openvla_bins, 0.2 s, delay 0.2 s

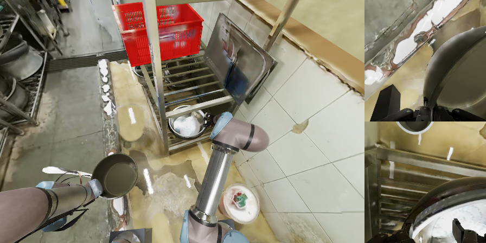R 220 21 1286, -29 16 94, -85 42 -34, 62. L -478 429 855, 35 46 81, 39 -86 32, 4. Camera 1432, 4 -53 -85

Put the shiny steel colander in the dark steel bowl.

129 128 128 138 123 98 181 128 128 128 128 128 128 0
